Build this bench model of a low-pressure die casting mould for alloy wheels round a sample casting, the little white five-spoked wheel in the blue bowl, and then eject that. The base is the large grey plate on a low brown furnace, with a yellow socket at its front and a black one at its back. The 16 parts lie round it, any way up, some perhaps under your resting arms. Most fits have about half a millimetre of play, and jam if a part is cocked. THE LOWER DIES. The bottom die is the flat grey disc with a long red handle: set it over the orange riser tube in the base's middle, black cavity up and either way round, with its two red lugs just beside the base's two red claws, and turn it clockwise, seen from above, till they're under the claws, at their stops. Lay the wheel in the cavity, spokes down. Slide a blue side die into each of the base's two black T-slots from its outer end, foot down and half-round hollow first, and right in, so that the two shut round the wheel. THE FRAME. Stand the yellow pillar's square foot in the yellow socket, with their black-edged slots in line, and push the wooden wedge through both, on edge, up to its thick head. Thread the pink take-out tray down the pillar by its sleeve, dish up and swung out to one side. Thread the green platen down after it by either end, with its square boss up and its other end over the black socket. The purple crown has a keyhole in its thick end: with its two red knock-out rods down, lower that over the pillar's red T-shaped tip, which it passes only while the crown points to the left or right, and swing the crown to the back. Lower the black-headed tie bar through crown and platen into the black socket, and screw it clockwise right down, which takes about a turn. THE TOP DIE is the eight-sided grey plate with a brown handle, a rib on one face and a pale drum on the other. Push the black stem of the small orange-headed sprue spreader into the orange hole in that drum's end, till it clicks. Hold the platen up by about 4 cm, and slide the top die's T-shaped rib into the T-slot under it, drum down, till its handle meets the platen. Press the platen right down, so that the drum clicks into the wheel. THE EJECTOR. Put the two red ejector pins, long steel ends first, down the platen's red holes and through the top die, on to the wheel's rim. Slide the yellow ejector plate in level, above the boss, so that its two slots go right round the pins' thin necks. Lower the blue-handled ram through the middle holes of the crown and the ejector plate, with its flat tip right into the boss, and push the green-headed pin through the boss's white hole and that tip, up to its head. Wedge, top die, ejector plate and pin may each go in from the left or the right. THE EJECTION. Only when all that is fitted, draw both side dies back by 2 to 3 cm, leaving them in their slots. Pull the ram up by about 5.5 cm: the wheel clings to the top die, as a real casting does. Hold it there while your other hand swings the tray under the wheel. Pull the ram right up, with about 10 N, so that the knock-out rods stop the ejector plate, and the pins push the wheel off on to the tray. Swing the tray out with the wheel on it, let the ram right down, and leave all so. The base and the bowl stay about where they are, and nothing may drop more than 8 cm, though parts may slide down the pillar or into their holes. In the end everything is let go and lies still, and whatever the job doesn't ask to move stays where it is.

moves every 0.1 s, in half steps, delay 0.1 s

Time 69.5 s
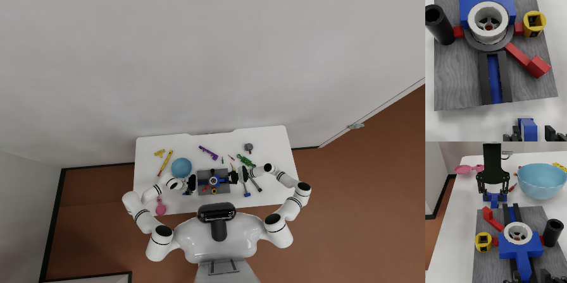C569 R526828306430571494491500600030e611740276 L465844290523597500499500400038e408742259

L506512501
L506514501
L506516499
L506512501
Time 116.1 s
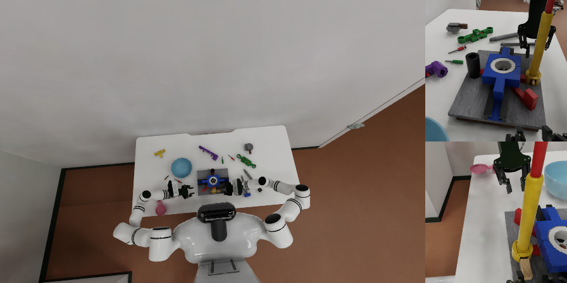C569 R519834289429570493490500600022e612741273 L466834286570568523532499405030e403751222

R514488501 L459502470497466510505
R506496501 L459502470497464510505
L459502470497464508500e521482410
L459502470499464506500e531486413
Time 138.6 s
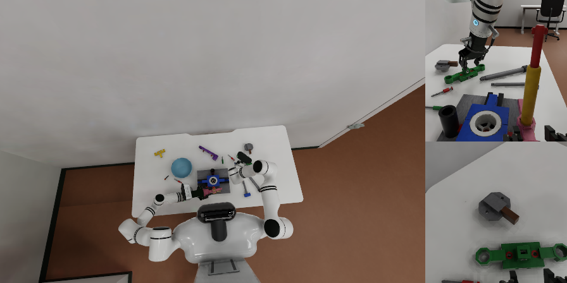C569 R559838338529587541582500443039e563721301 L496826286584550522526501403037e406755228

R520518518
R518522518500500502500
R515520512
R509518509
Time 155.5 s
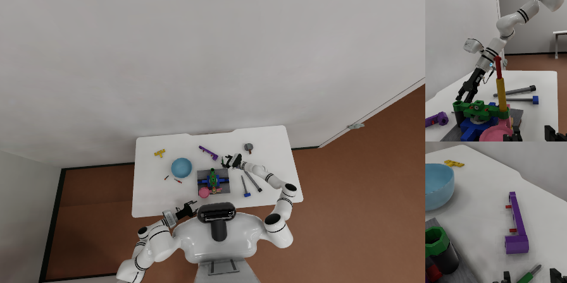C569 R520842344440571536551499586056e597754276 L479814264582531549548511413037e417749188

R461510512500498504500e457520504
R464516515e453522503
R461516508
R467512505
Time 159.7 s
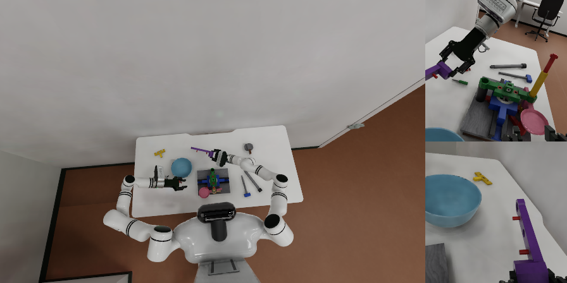C569 R500827349436569535518469593040e589747287 L457806296581559503524472407037e398737245

R492476499519484494490 L479484546489506505500
R492478495519484494490 L489492529491504505500
R488476481523478490490 L486496521489506505500
R484470476529472487490 L492492519494504503500
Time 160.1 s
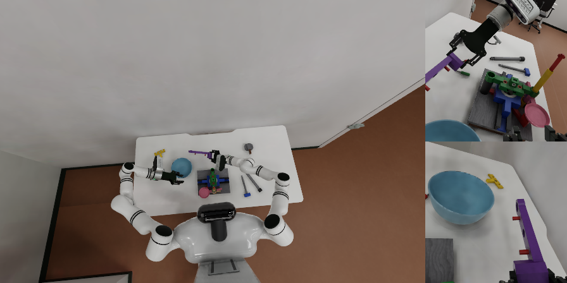C569 R497823346435567536505457590040e591744288 L454804302579561496521466408037e403735258

R486468481529474487490 L499498508
R488474475527474487490 L500502498
R487476473527476489490
R486476475527476489490
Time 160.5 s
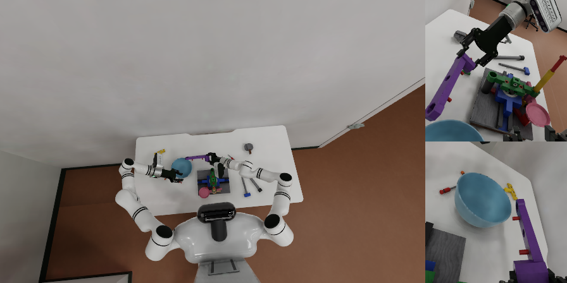C569 R493816339434566537482439577040e593743287 L453803304578562493520465409037e406734264

R485476470527476489490e506500497
R485478466527476489490
R487480465527474487490
R488484457527476487490
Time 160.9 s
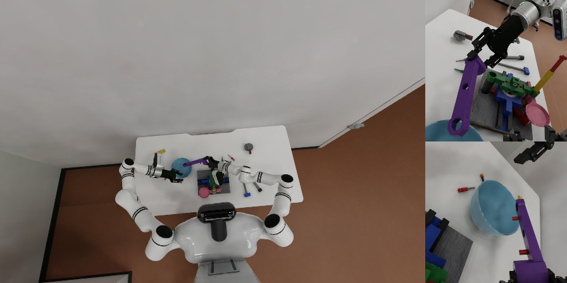C569 R489812332433564537464428559040e595745285 L453803304578562494520465409037e406734264

R487484450529476487490
R487488445527476489490
R487488446523478490490
R493494465515486493490
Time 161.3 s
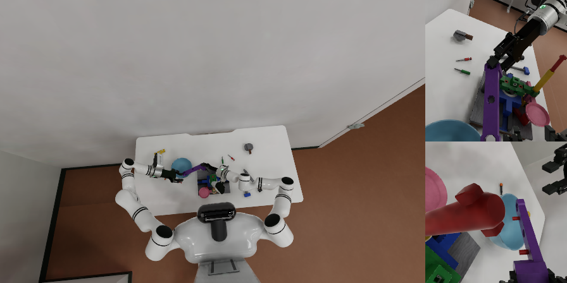C569 R486809320432563537449423537040e596748283 L453803304578562494520465409037e406734264

R493494471513490495490
R495496473515490493490
R493496471513490495490e496502500
R496496480508492497490e498498504
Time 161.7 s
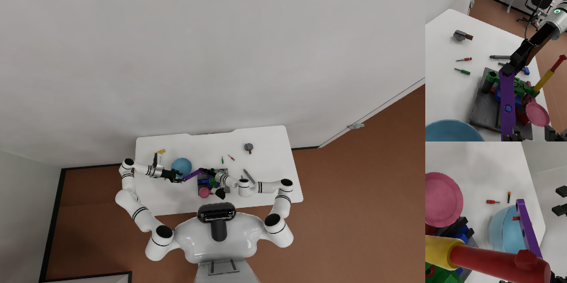C569 R485809314431562538444422527040e595750281 L453803304578562494520465409037e406734264

R495494485508492497490
R500496496506496497490
R499498494506496497490
R497496490506496499490
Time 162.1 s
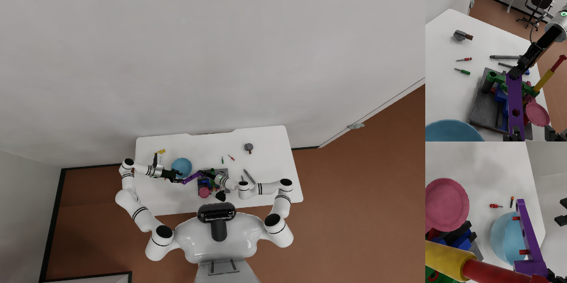C569 R485808312431562537441422522040e595750281 L453803304578562494520465409037e406734264

R495496485506496499490
R497498486506494497490
R497498492504496498490
hold
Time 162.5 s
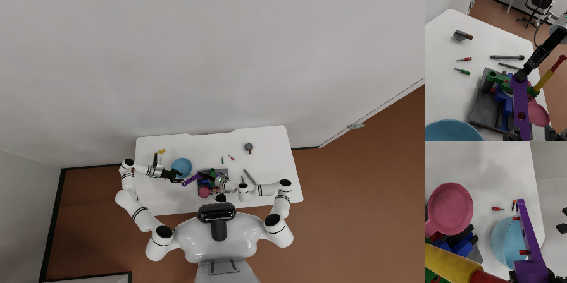C569 R484808309431562537440422517040e595751281 L453803304578562494520465409037e406734264

hold
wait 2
L518506502
L536512504
L550514503
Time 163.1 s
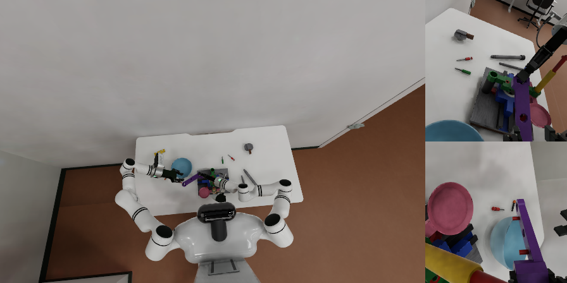C569 R484807309431562538439422517040e595751281 L456804305578563494521465409037e406734263

L554516501502502498500
L536512500
L530512497
L530514499
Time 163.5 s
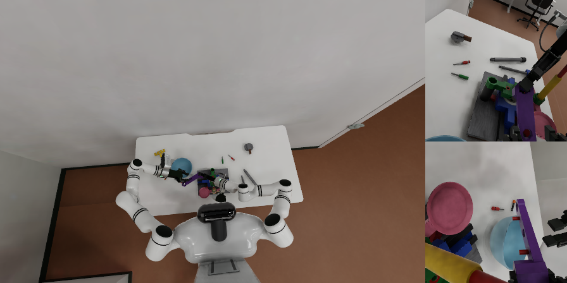C569 R484807309431562538440422517040e595751281 L463807305578562494521465408037e406736261

L526510499
L520510498
L518512498
L518512498
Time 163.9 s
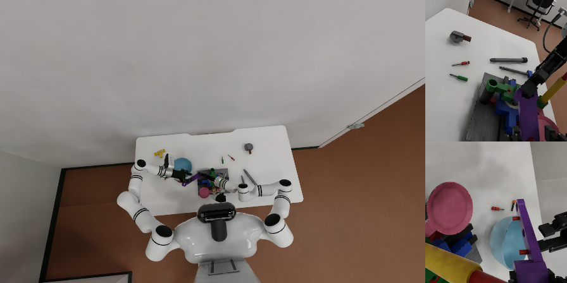C569 R484807309431562538440422517040e595751281 L468809305578562494520466408037e407738261

L514508499
L512506497
L512508497
L514510497
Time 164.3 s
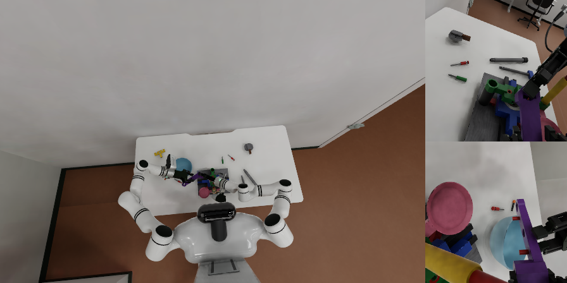C569 R484807309431562538440422517040e595751281 L470811305578562494521466408037e408739261

L512508499
L508502499
L504500498e503510494
Le503510494
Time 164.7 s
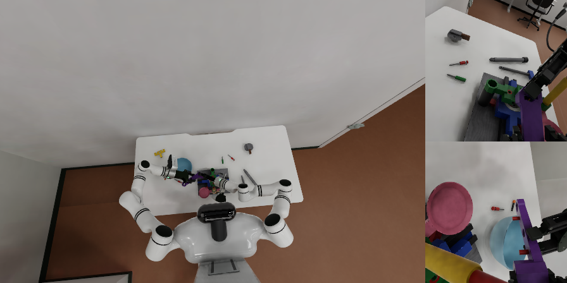C569 R484807309431562538440422517040e595751281 L471812305578563494521466408037e408740261

L506498499
L504498500
hold
L502498500502500500462
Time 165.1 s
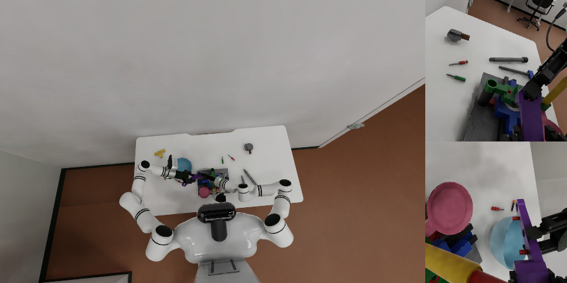C569 R484807309431562538440422517040e595751281 L472812305578562494520465409037e408741261

L502498500502500500462
L498500500500500500474
L500500500500500500474
L500500500500500500474
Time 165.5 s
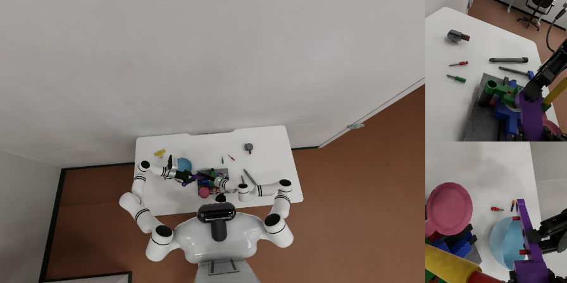C569 R484807309431562538440422516040e595751281 L472812305578562494520466408026e408741260

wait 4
R500500500500500500514
R500500500500500500513
R500500500500500500511
hold
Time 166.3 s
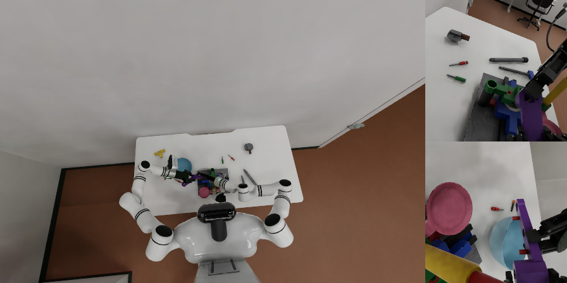C569 R484807309431562538440422516051e595751281 L472812305578562494520466408026e408741260

hold
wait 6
R513490495
R523480488
R534476485
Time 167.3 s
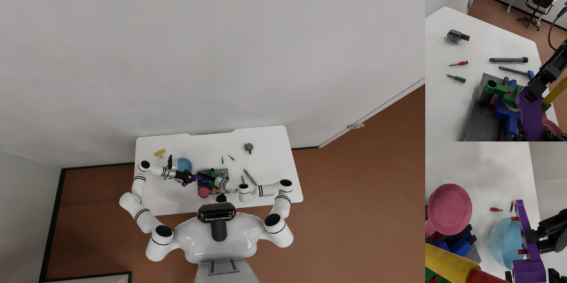C569 R486805308430561538440422516051e597750280 L472812305578562494520466408026e408741260

R538474484
R533476487
R529482489
R517492494
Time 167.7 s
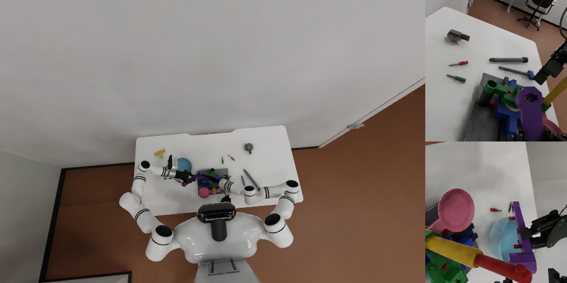C569 R491800305430561538440422516051e602747279 L472812305578562494520466408026e408741260

R508500499
hold
hold
hold
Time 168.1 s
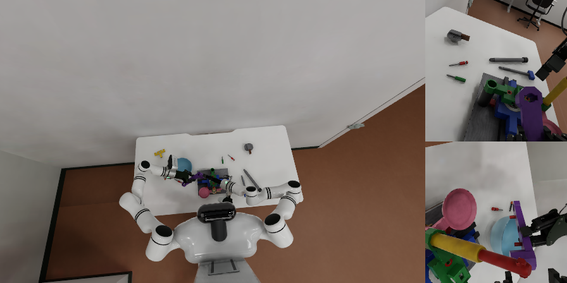C569 R493800305431562538440422516051e605745277 L472812305578562494520466408026e407740259

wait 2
R518494498496502504500 L509482493503502506490
R538490498491506509500 L515464485507504513490
R560490498489508511500 L520450478512508519490
R571488497487510513500 L523444474514508523490
R567490496487508511500 L522446476512510521490
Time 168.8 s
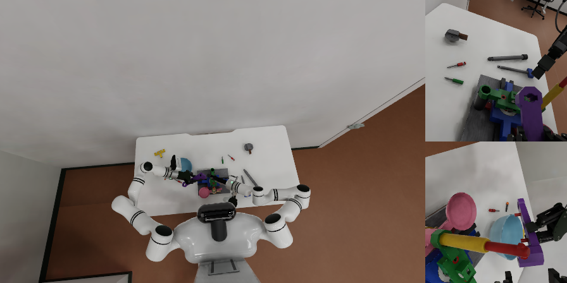C569 R502796303427558536448419525051e615739271 L476802301570571496522473406026e401734257

R569492497487508511500e557434455 L520452476512510521490
R573488497485508513500 L524452478514510523490e493452513
R572492499487506509500 L524454476512512521490e500456520
R572490499487508511500 L526456478512512521490
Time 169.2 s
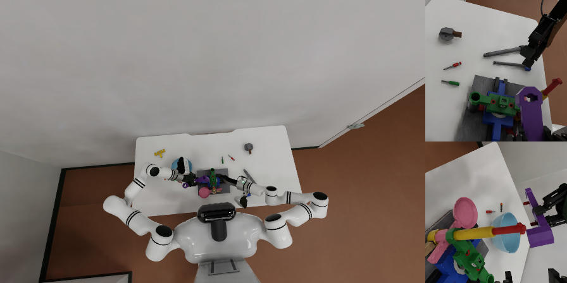C569 R515793302423555534457417536051e625726261 L481793296558581497521482404026e399723258

R575488495485510513500 L524460478512512525490
R573490495485508511500 L526462478512514523490
R565490496487506511500 L524468478512512521490
R557492498487506509500 L520476480510510521490
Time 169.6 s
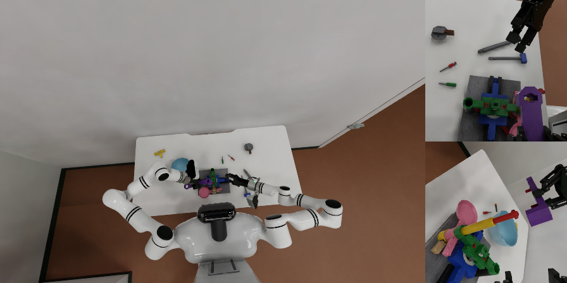C569 R527790301420551533466418546051e630716254 L486786292546589499518490402026e402714265

R549494497489506507500 L518480484508512519490
R538494498491504505500 L515484489507510515490
R524498498494502503500 L511490493503506508490e522492520
R520496500496502504500 L509492491503506508490
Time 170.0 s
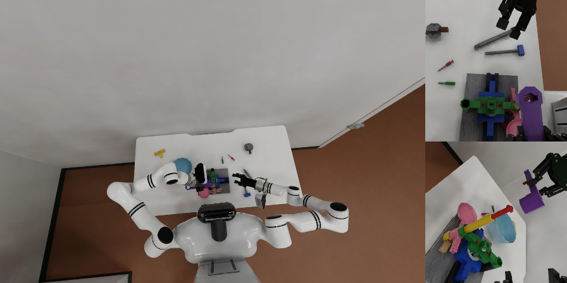C569 R535789301419549532472420553051e631710250 L489783289535594501513496401026e409707272

R518496500e501496488 L513490491505504509490
R520500498496502502500 L513490491505506509490
R518500498 L509494491503506510490
R516500498498500502500 L509494493503504508490
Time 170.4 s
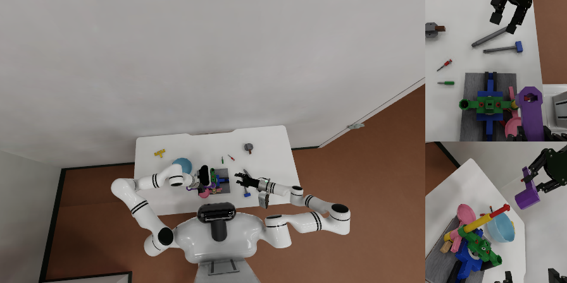C569 R538788301418548531475421555051e631708249 L491781287530595502511499401026e414704276

R508500499 L509502495503504506490
R504502498 L504510496
L502510496
L502504498
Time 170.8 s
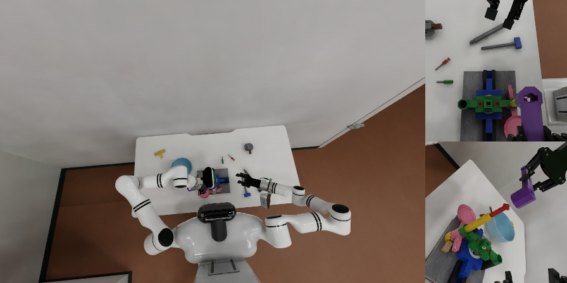C569 R540788300417547531476421556051e631708249 L492781286526597503509500400026e417703279

hold
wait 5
L500508502
L502518502500500502490
L500520498
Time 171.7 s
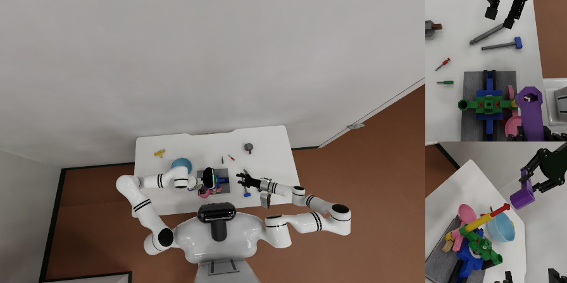C569 R540788300418547531475421556051e631708249 L492783286526597503508501400026e418703279

L500516500
L500510500
L498510498
L500514500
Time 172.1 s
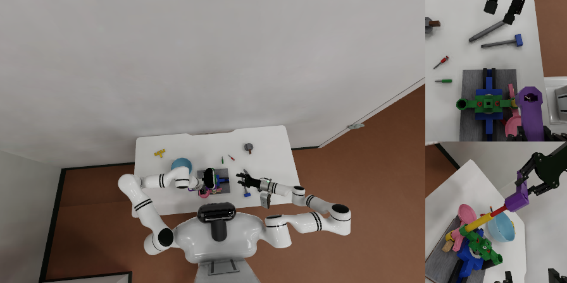C569 R540788300418547531475421556051e631708249 L492786286525597503508501400026e419705280

L498512500
L498510498
L500512500
L500510498
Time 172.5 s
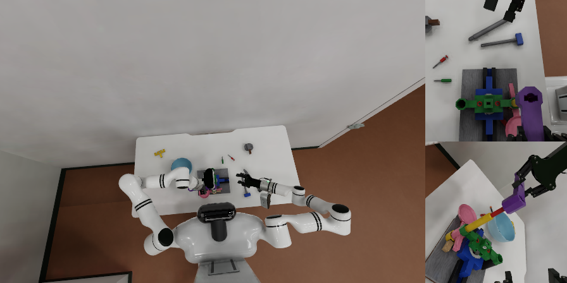C569 R540788300418547531475421556051e631708249 L492788287525597503508501400026e418707280

L500504498
hold
hold
L498512500
L498522500
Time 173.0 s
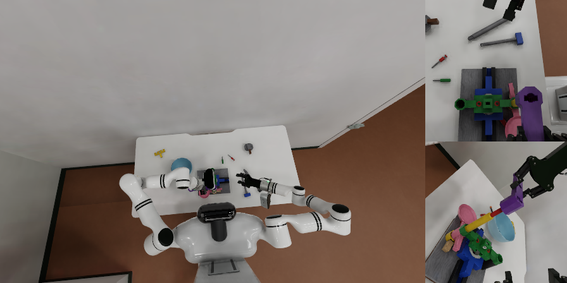C569 R540788300418547531475421556051e631708249 L493789287525597503509501400026e419708280

L498528498
L500524498
L500518498
L500514500
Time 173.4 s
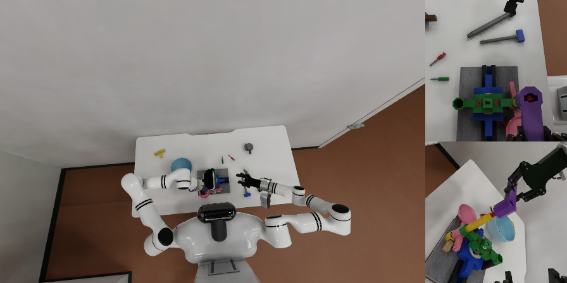C569 R540788300418547531475421556051e631708249 L492794286525597503508501400026e418711280

L500514500
L500514502
L500514502
L500514502
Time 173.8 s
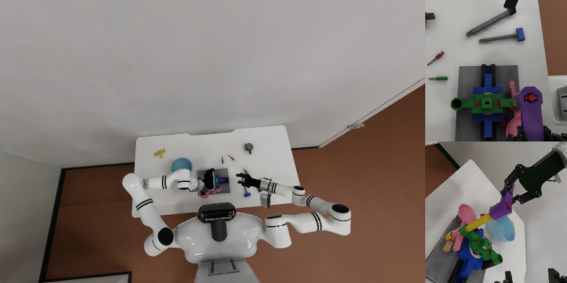C569 R540788300418547531475421556051e631708249 L493797287525597503508501400026e419712280

L498510500
L498504500
hold
hold
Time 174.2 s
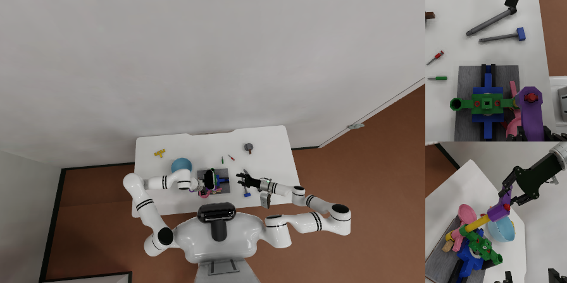C569 R540788300418547531475421556051e631708249 L493798287526597503509501400026e419713280

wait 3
L498500504500508500490
L497500506500516502490
L499500512500522502490
L499500514500530502490
L500500516498532500490
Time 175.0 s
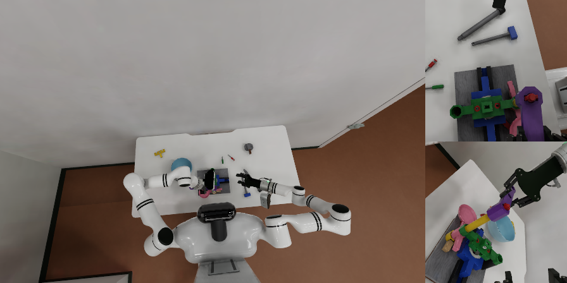C569 R540788300418547531475421556051e631708249 L493798288525597499490501401026e420713280

L500500516498532502490
L502500516500532502490
L505500515500534502490
L505500515500534502490
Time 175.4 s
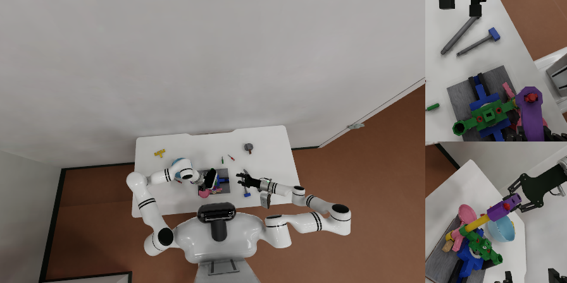C569 R540788300418547531475421556051e631708249 L493798291524597493467501405026e422714282

L505500515500534500490
L507502515500532500490
L507500515498532502490
L509500513500534502490
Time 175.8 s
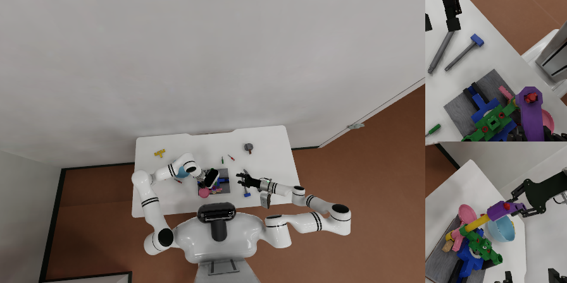C569 R540788300418547531475421556051e631708249 L494798294522597487444501417026e428715284

L509500513500534502490e539514514
L511500511500534502490e543514512
L511500511500532502490
L511500511500534502490
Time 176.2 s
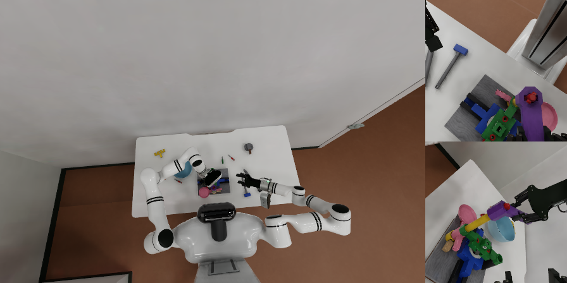C569 R540788300418547531475421556051e631708249 L497798296516597481422501437026e437717287

L513502509500534502490
L513502507500534502490
L513500507500534502490
L513500507500532502490
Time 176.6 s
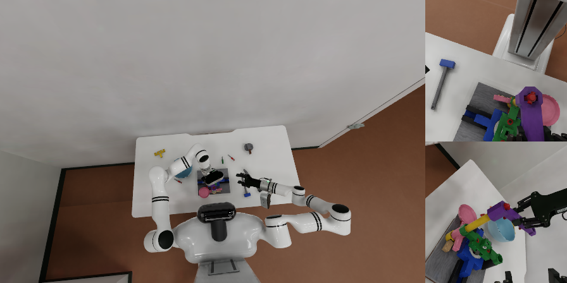C569 R540788300418547531475421556051e631708249 L499798298510597478408501460026e446716289

L514502505500532502490
L508502503500520502490
L508500503500520502490
L512500505500528500490
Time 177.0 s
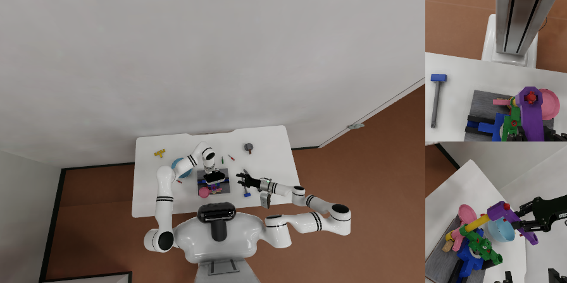C569 R540788300418547531475421556051e631708249 L501798299506597476402500478026e453715289

L510500503500518502490
L506500503502510502490
L506500503502512500490e516506498
L504500502500508500490
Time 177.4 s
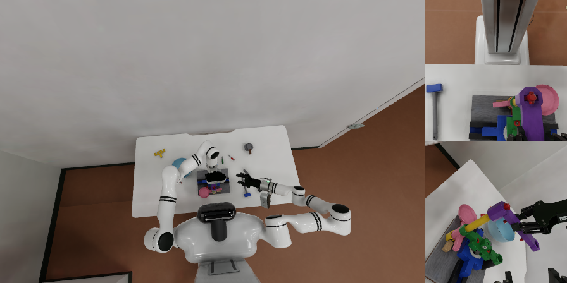C569 R540788300418547531475421556051e631708249 L503798299503597475401500489026e458715289

hold
hold
hold
hold
